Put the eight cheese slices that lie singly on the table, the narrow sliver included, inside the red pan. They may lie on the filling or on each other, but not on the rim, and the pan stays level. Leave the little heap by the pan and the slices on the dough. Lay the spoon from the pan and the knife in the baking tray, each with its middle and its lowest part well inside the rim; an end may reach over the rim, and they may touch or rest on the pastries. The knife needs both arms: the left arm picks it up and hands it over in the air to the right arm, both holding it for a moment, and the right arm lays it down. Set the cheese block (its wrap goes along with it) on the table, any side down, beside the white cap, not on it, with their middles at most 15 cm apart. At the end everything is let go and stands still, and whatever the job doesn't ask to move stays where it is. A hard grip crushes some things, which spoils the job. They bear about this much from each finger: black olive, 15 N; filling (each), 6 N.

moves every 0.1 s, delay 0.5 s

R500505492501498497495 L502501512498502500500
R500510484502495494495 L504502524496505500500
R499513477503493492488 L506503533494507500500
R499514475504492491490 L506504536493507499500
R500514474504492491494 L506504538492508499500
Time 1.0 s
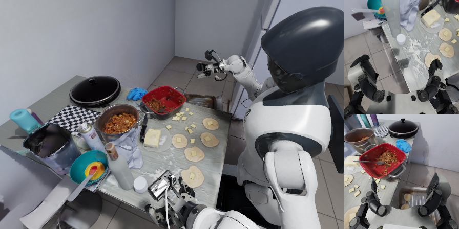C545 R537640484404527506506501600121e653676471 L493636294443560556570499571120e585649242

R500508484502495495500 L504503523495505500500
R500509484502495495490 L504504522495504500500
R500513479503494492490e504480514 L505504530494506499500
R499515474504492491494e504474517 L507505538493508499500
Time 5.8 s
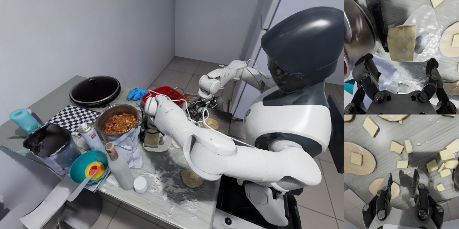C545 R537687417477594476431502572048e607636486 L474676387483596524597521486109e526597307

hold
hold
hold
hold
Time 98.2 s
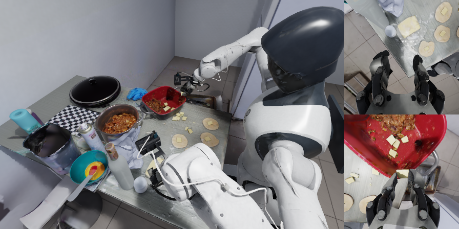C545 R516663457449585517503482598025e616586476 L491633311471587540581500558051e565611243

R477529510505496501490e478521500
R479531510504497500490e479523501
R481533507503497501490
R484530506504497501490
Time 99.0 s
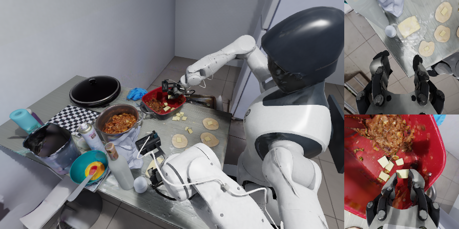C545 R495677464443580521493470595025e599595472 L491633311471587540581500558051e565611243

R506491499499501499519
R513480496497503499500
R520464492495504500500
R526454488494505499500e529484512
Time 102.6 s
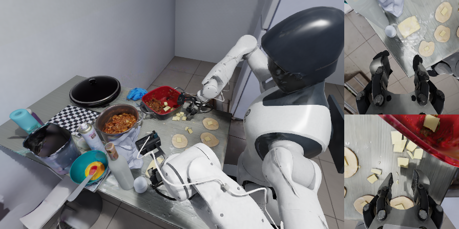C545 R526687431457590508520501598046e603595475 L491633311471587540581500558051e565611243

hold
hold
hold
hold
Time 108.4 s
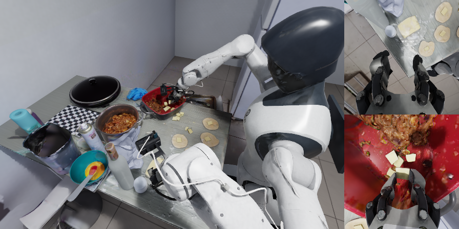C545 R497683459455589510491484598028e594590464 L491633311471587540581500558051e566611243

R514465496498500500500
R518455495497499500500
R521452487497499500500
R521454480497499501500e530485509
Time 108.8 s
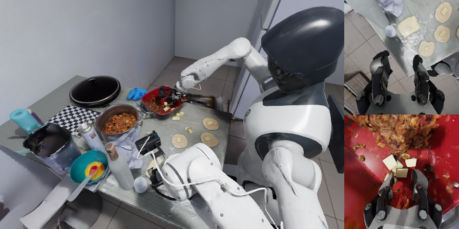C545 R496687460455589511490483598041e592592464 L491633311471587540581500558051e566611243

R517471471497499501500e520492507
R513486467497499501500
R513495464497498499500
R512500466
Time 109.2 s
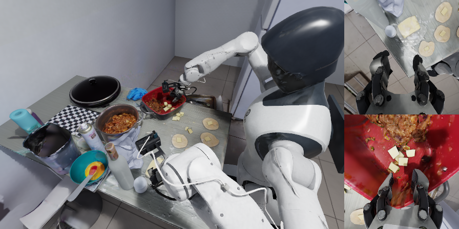C545 R502674457456590508489486599043e599587466 L491633311471587540581500558051e566611243

R512506466498499500500
R514509466
R516513469498499499500e497507505
R518517471e496510507
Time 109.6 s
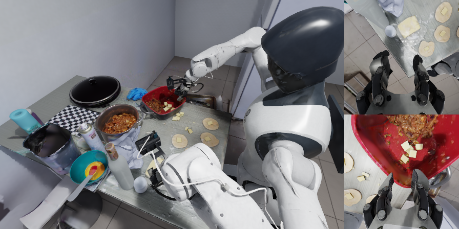C545 R509665446456590504489491599043e607582468 L491633311471587540581500558051e566611243

R518520472497499499500
R519520472497498499500
R519521473497499499500
R519521473
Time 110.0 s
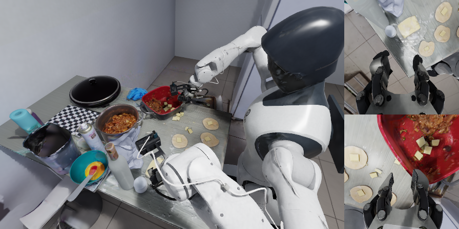C545 R515667433456590501488493599043e606581467 L491633311471587540581500558051e566611243

R518520475498499499500
R516518478
R513515482498499499500
R511512485
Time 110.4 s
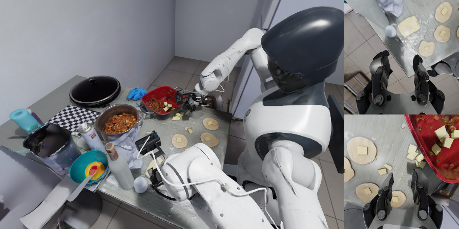C545 R522674422457590498487496599043e604585468 L491633311471587540581500558051e566611243

R509509489
R507507491
R506506492
R505505493499499499500
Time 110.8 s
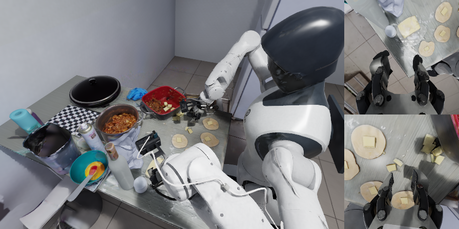C545 R528681413457590496487498599043e601588468 L491633311471587540581500558051e566611243

R504505494e498495494
R503504495e498493493
R503503497
R503503496
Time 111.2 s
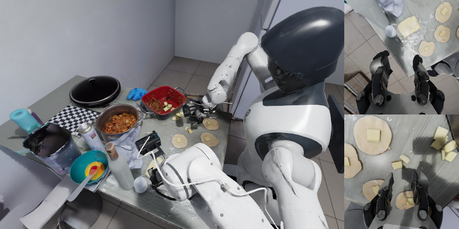C545 R531684409458590495486499599043e599589468 L491633311471587540581500558051e566611243

R503503497
R502502498
Re501495496
Re501495496
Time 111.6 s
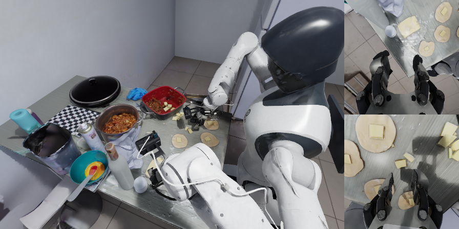C545 R533686407458591493485500599043e597589466 L491633311471587540581500558051e566611243

hold
hold
hold
hold
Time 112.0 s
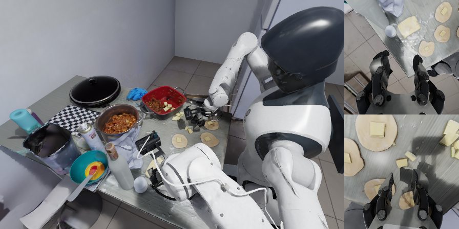C545 R534687406458591493485500599043e597589466 L491633311471587540581500558051e566611243

R497508498499499500500
R493515498498498501500
R492520499
R492521499
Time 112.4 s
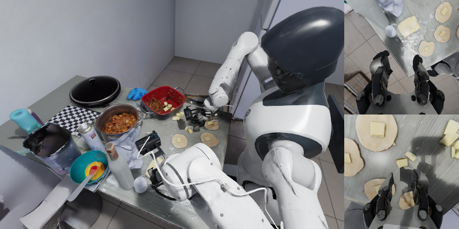C545 R534687406458591494485500599043e597588465 L491633311471587540581500558051e566611243

R494515498
R497509499
R498504500e497497494
R499503500e498495494
R498501501501499500460
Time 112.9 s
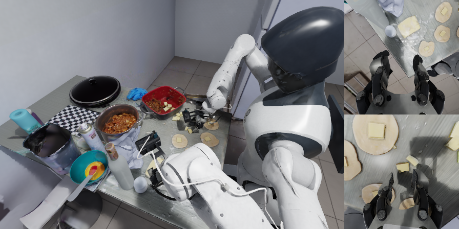C545 R531692405458590491483502599043e594591465 L491633311471587540581500558051e566611243

R498500501501500500460
R499500501500500500469
R500500500500500500472
R503494501500500500472
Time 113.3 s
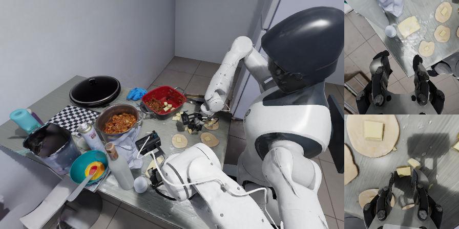C545 R530696405458590491483502599043e591592463 L491633311471587540581500558051e566611243

R505488502500500500472
R508480502
R510474501
R509476501
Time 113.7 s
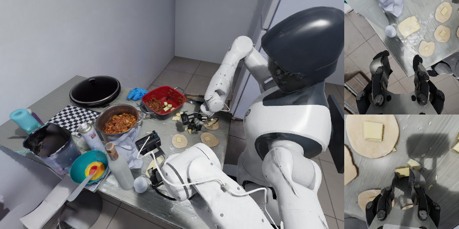C545 R529696405458590491483502598029e591591462 L491633311471587540581500558051e566611243

R507481501
R504490500
R501496499
hold
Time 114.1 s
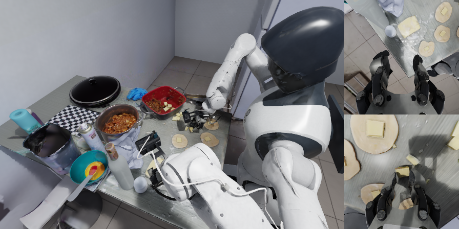C545 R532691406459591491483502599029e595588464 L491633311471587540581500558051e566611243

hold
R492494506501498501490
R485488512502495501490
R472479522504492503490
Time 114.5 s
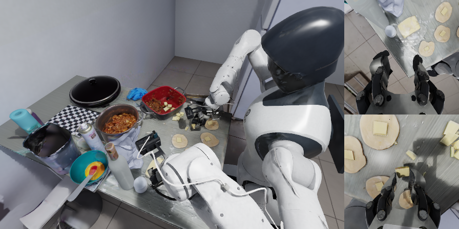C545 R535685406458590491483502599029e600585465 L491633311471587540581500558051e566611243

R465474528505490504490
R460471532505490505490
R460470533505490505490e505502506
R466475530505491504490e502506507
R471481525503493503490
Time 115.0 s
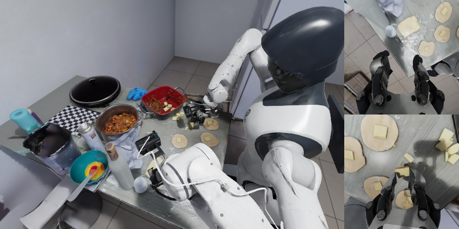C545 R531682408458590490476500597029e601583464 L491633311471587540581500558051e566611243

R475484523503493502490
R476488529504493503490
R478493531504492503490
R480496533504493502490e497513510
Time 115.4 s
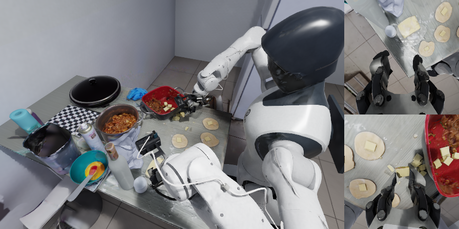C545 R517671420455589490461491592029e604581465 L491633311471587540581500558051e566611243

R480501533504493502490e495516511
R480506531503491503490
R481509530503491503490
R481520522504492502490
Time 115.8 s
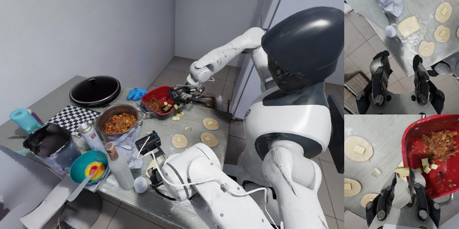C545 R507665430453587488450484585029e604583466 L491633311471587540581500558051e566611243

R481529511504492502490
R482534504504491502490
R483534501504492502490e481524500
R484535498503492501490e481526499
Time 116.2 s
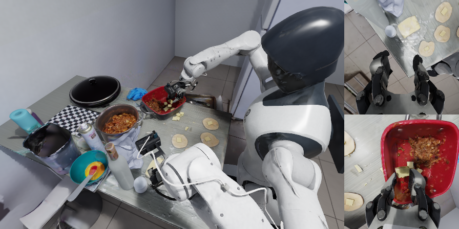C545 R498665442451586487440477576029e601588469 L491633311471587540581500558051e566611243

R487531494502493501490
R488527495502496500490
R489525496
R494516498500499500514
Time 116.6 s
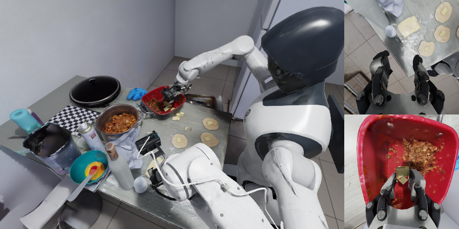C545 R490675447449585486432470567029e595594469 L491633311471587540581500558051e566611243

R498507500500499500514
R505491502500500499511
R511481504499500497500
R517464505498499496500
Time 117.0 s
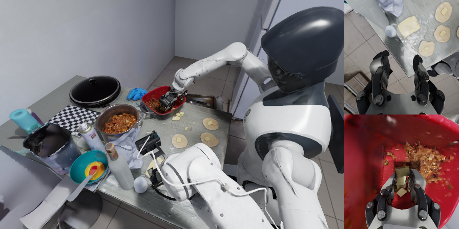C545 R485686445449584484427467560029e589602468 L491633311471587540581500558051e566611243

R522454506498499495500e523484513
R527451498498499495500e526483513
R531455487497499494500
R529471477498498495500
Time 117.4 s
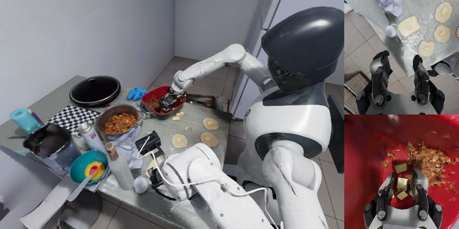C545 R486687445450585484426469560040e589602467 L491633311471587540581500558051e566611243

R523484474499498496500
R524493472499498495500
R514495482e505499503
R514499480499499498500e503502504
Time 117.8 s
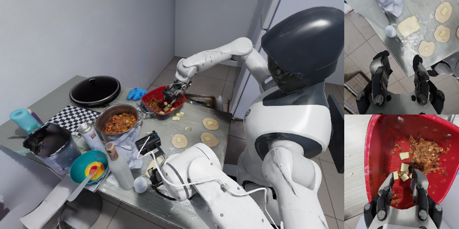C545 R496671446459589481423477560040e597596471 L491633311471587540581500558051e566611243

R518503475498499497500
R522505468498498495500
R513502480499499497500
R513509482500499497500
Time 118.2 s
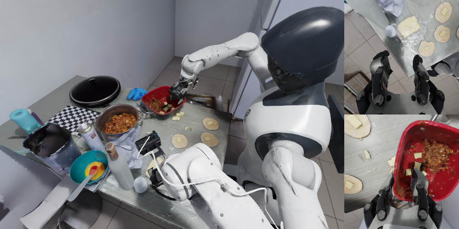C545 R506664436465591478421484559040e601590471 L491633311471587540581500558051e566611243

R516516479499499496500
R521521474499498495500e494509502
R513514484499499497500e495509503
R510518488498498497500
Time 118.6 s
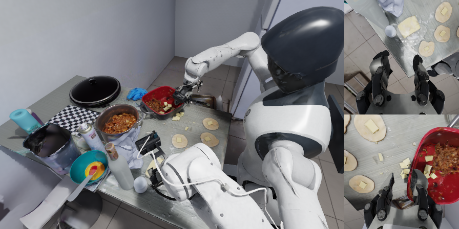C545 R513665427469592476420489559040e602590472 L491633311471587540581500558051e566611243

R508522491499499497500
R510525492499499496500
R509521493499499496500
R507516495
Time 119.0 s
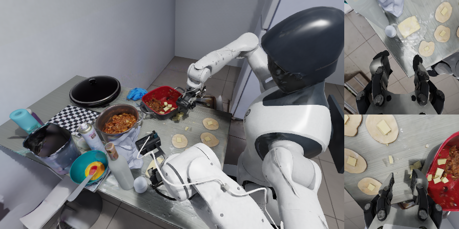C545 R519671419474593475419493558040e601591471 L491633311471587540581500558051e566611243

R505513496
R504512497500499499500
R503511498e496509502
R503509498500500498500e496509503
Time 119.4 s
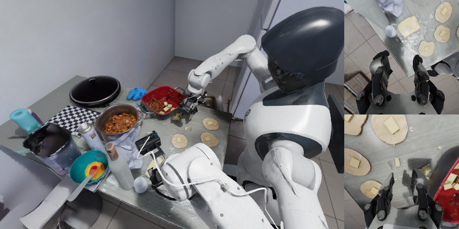C545 R522678415478594473418497557040e599594472 L491633311471587540581500558051e566611243

R503507497
R501507498
R501507498
R502506498499499499500
